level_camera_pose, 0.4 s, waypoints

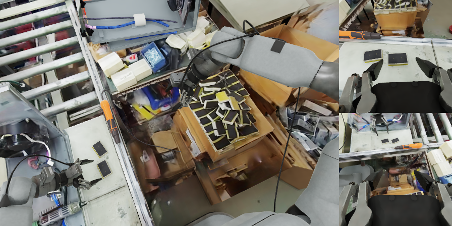R 1 739 412, -55 82 -16, -27 1 96, 86. L -311 962 196, 60 71 37, 53 -1 -85, 85. Camera 1012, 0 90 44, 100 0 0
R500685353445582484473501596086 L422741299560571537553499415085

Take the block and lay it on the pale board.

L420734299560571538553501415086
